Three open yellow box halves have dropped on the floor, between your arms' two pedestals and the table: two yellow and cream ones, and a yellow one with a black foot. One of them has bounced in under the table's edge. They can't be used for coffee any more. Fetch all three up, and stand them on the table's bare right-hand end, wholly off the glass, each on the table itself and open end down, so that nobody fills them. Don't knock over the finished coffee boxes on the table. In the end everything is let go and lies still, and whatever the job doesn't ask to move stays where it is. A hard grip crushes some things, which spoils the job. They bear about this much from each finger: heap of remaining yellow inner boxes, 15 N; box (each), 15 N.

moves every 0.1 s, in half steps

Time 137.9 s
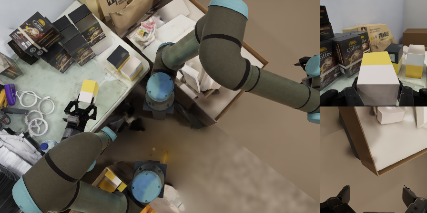C580 R660745335492593536459464584087 L419755314517534593597512478058

L513424601507524537500
L524426605507526537500
L530428604507526537500
L542432604505526536500
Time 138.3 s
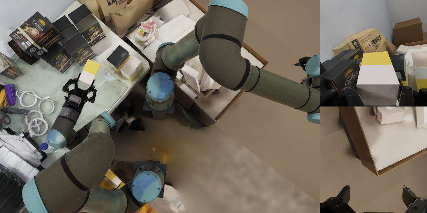C580 R660745335492593536459464584087 L424742334524535591586535464058

L548434603505526536500
L557442603501528536500
L561446602499528537500
L563456606496528544500
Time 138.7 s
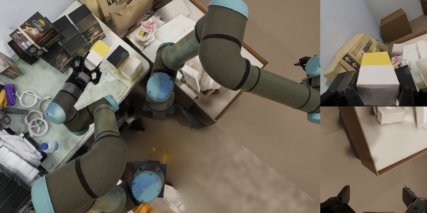C580 R660745335492593536459464584087 L434732353531541586568553450058

L560462609493526548500
L553478606487528561500
L548488601483532569500
L538504578480536573500
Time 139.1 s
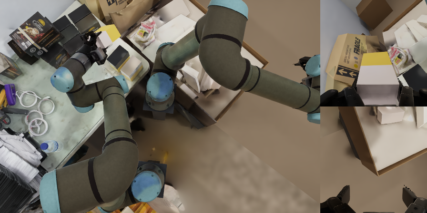C580 R660745335492593536459464584087 L444729371526560575533568434058

L528510562477538572500
L517514537477542570500
L516512528476546568500
L506510511474550566500
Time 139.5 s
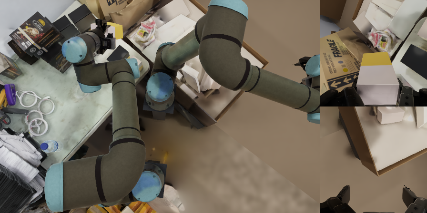C580 R660745335492593536459464584087 L447731378513580559483560422058

L503508506474552564500
L487508498471554563500
L477514498469554561500
L458534496468546555500
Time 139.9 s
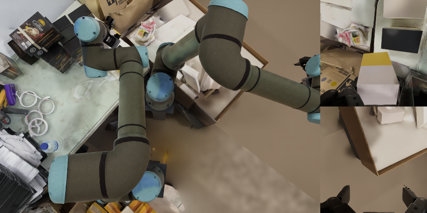C580 R660745335492593536459464584087 L446733378498590543442534426058

L448550496469538551500
L446566494475526537500
L452572495479520528500
L471576495489510514500
